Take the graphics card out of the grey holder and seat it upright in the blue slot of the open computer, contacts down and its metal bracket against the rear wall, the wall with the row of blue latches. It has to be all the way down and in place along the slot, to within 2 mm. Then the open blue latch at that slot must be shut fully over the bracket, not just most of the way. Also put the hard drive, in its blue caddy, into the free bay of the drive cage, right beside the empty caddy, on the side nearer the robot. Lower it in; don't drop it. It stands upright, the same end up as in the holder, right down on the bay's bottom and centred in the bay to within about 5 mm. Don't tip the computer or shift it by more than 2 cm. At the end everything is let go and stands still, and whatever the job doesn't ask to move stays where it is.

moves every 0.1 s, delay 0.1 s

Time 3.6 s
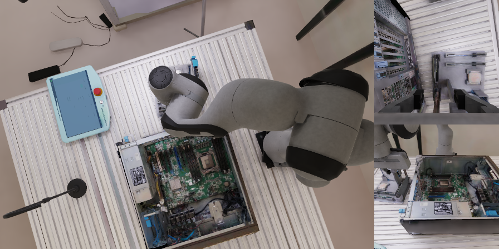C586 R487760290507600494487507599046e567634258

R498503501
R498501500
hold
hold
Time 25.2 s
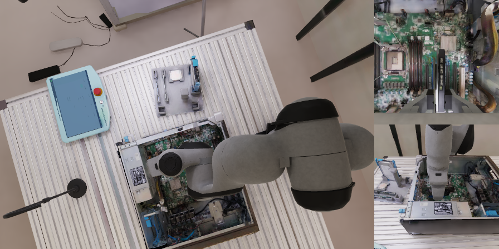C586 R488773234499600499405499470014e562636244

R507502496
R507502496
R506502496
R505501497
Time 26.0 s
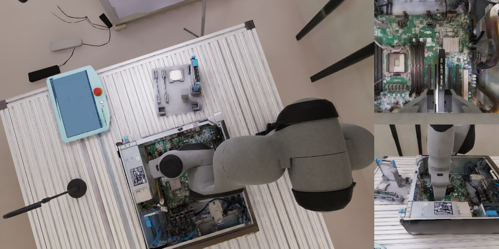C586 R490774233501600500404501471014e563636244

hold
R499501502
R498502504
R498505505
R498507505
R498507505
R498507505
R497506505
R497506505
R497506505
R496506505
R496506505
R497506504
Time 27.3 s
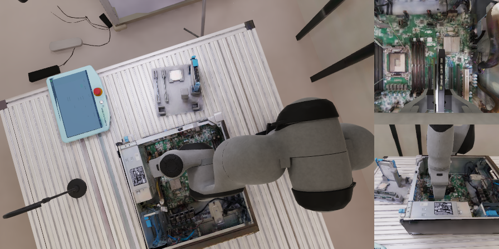C586 R490774233501600500404501471014e563636244

R497506502
R498505501
R498503500
R498502500
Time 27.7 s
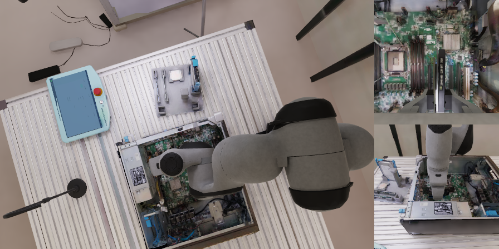C586 R490775234500600500404500471014e561636244

R498502500
R497504500
R496506501
R496509501
R496511501
R496513501
R496515501
R496518501
R496518502
R498516502
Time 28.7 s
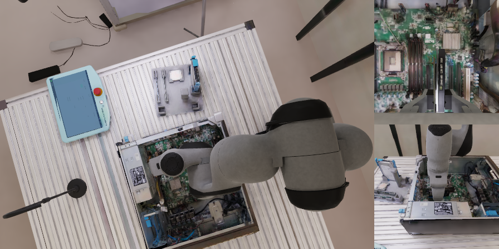C586 R489777234499600500404499471014e560637244

R498516502
R498515502
R500500500500500500490
hold
R500499500
R501498500
R501497500
R502497500
R502496500
R503495499
R503494499
R504493499
R505492499
R505492499
R505492499500500500519
R505492499500500500519
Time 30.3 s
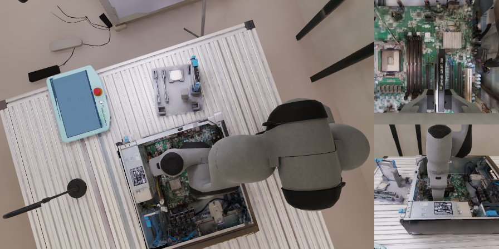C586 R489779234499600500404499470014e559638244

R505492499500500500518
R505492499
R505493499
R505494499
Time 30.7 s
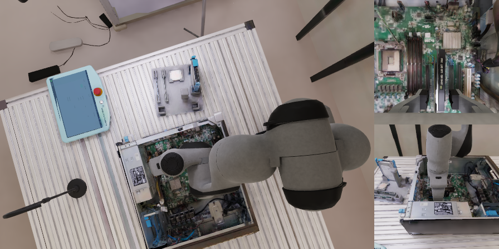C586 R489778234499600500405499470031e559637244

R504496499
R502498500
hold
hold
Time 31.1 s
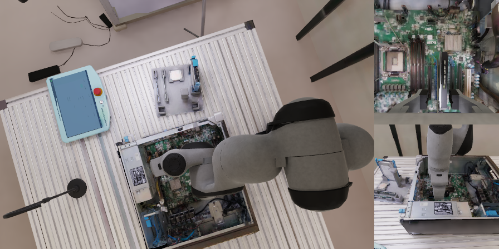C586 R490776234499600500405499470031e561636244

R499502500
R499502499
R498502499
R498502499
R498502500
R498502500
R498502500
R498502500
R498502499
R498502499
R498502499
R498502499
R499502499
R499502500
R499502500
hold
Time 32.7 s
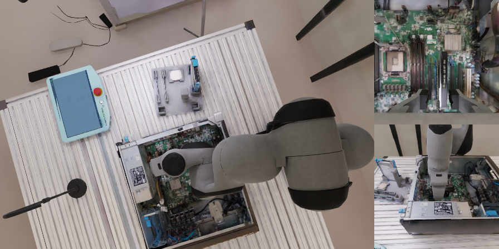C586 R490776234499600500404499470031e561636244

hold
hold
hold
hold
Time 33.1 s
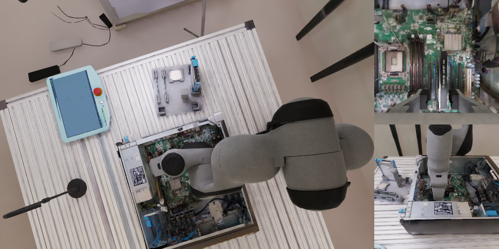C586 R490777234500600500404499470031e561637244

R501484500
R500469500
R499456504498500499500
R499445507495500499500
R497436517487501498500
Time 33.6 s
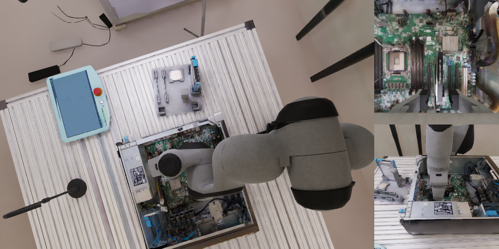C586 R489772234501600500404501471031e564635245

R495433524481500496500
R493442533478500496469
R491453536478500496469
R492468532481500497485
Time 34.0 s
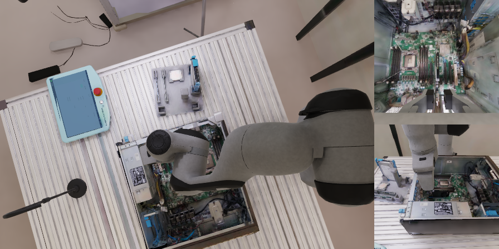C586 R486755241507598484404502472007e574631248

R491481533481499497500
R489490533481499497500
R488496532481499497500
R484501536480499497500
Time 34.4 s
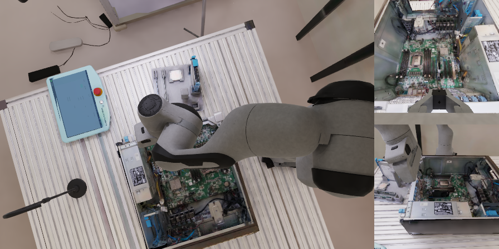C586 R484748253512594467404503473000e574631252

R482504538478499497500
R482505532480499498500
R482516527485499499500
R483524520489499501500
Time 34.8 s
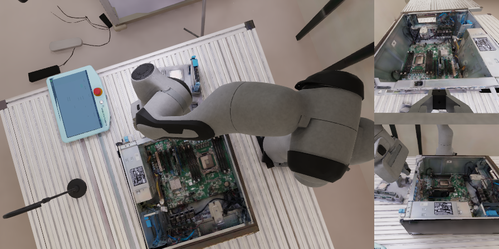C586 R482748265517586452404504473000e566635258

R487522510492499502500
R491523501494499502500
R493521497495499503500
R494518495496500504500
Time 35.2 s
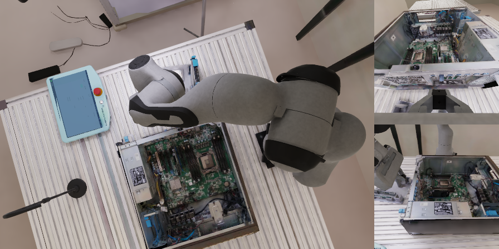C586 R479756270519583448404505472000e558639262

R494516495496500504500
R494510496497500505500
R494509495497500505500
R493507495498500505500
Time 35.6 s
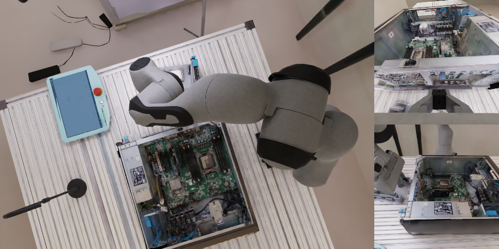C586 R480761270520582447404505472000e555642263

R493508494498500505500
R493509493498500505500
R494510493498500505500
R494510493497500505500
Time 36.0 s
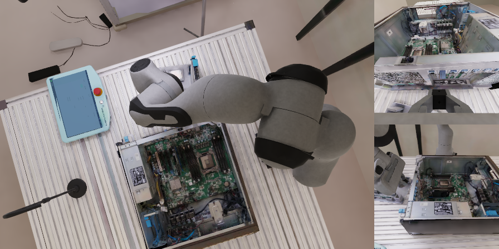C586 R480763269520582447404505471000e554642263

R495507494497500505500
R495504494498501505500
R494502495498501505500
R494500495498501505500
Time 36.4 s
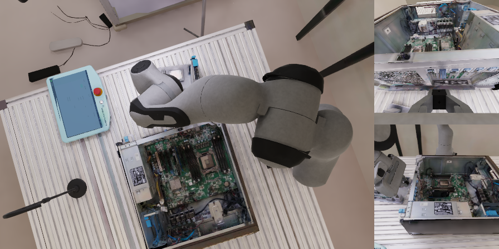C586 R480766269520582446404505471000e552643263

R494500495498500505500
R494500495498500505500
R496500496499500504500
R499500497
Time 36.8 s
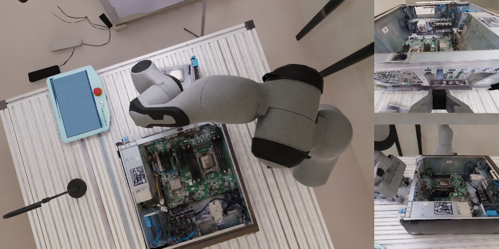C586 R478765268518582445404502472000e552643263

R501501498
R502501499
R503500500
R502499501
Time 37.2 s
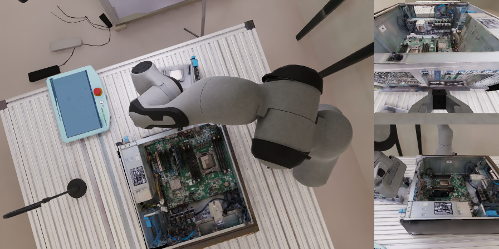C586 R478766267517582445404500471000e552643263

R502499501
R501498501
R501498501
R501498501
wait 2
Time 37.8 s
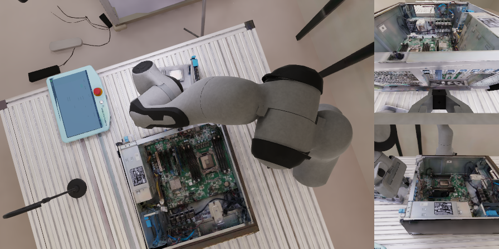C586 R478766268517582445404501472000e552643263

R500498499
R500498499
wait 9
R502501496
R503501493
R503501490
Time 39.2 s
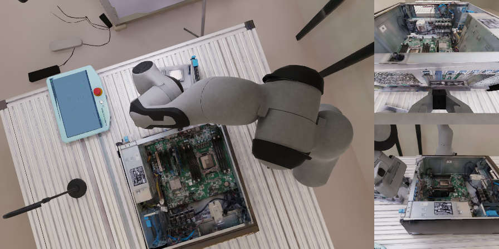C586 R478766267517582445404500472000e553643262

R503501488
R503500487
R503498487
R502498486
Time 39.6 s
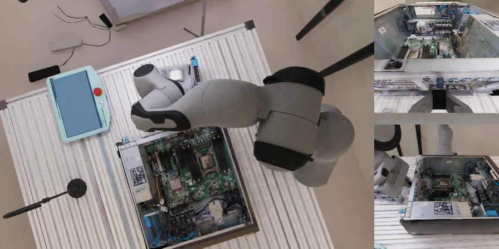C586 R480766264517581445404501471000e553642261

R502498486
R501499490
R501499490
R501500490
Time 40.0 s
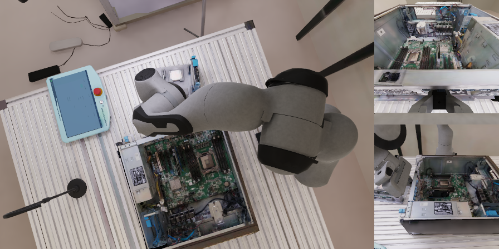C586 R481765261517582445404500471000e554641260

R500500490
R500500489
R501500486
R502500484
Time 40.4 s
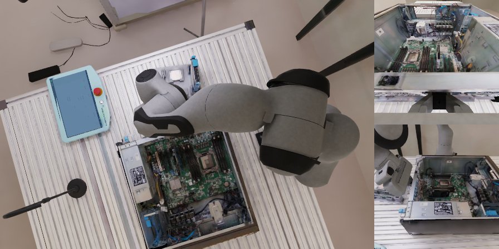C586 R481765261516582445404500471000e555641260

R502500484
R502500484
R502500484
R502500484
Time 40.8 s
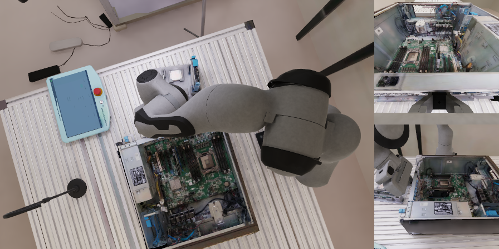C586 R481765261515583446404499471000e555640260

R502500484
R502500484
R502500484
R502500484
R499498494
R497496501
R495495507
R495494508
R493494512
R493494515
R493495516
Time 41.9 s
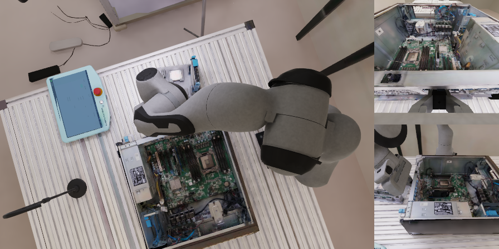C586 R480764262515582445404499472000e556640260

R494496515
R494497515
R495498514500498497500
R495499515500498497500
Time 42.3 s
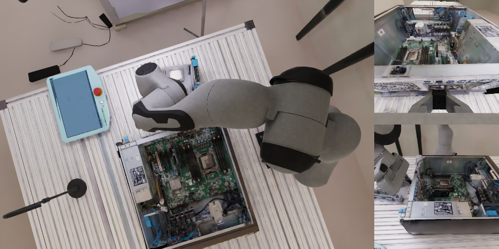C586 R479762265514582444404498474000e556640261

R495501514500498497500
R496502512501497497500
R497504509501497497500
R497505507501497497500
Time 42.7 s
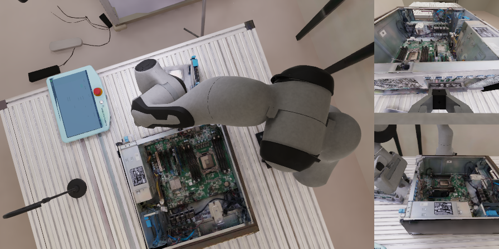C586 R479761267513582444403498474000e556640262

R497505507501497497500
R497505507501497497500
R496505506500498498500
R496506504
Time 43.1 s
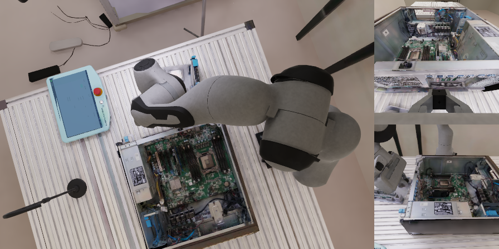C586 R479761268515582445404499472000e556641262

R496505502
R498503499
R499500498
R500498498
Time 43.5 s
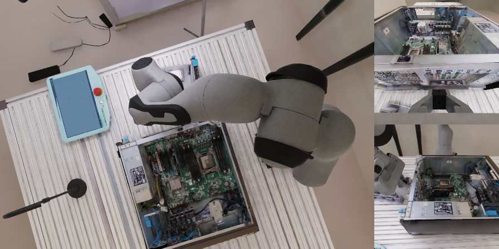C586 R478763269516581444404500472000e554642263

R501497499
R501497499
R502497500
R502497500
R502497500
R502497499
R502497499
R502497499
R502498499
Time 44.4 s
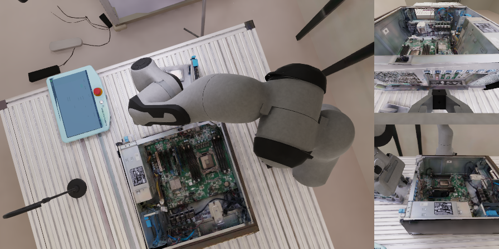C586 R478763269516581444404500472000e553643263

R502499499
R502500499
R503500499
R502501499
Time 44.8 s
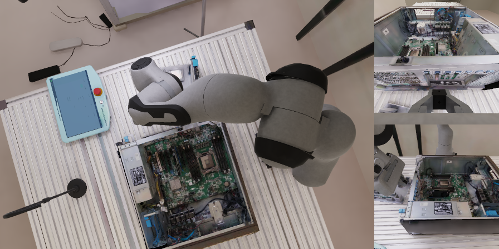C586 R478762269516582444404500472000e554642263

hold
hold
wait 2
R496483512507500502540
R493466523513500503540
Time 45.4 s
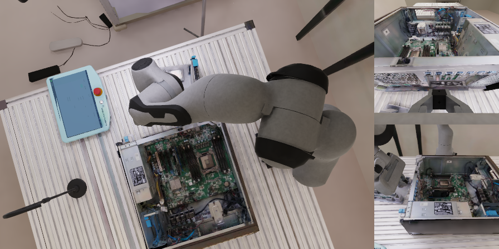C586 R478762269517582445404500472005e555642263

R493453536517500505540
R495445543518501507519
R506458546517503507500
R515475545516504506500
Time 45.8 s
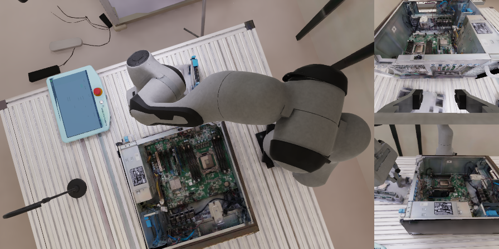C586 R477750279514590459404501471049e562637261

R519492535513504504500
R525503532511504503500
R527507532510504503500
R527506533509504503500
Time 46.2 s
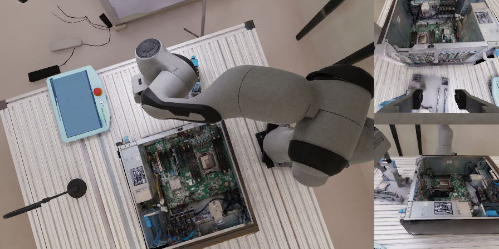C586 R482745291509596472403501475049e570633260

R529504535509504503500
R530502537510504503500
R529501535510504504500
R529501535510504504500
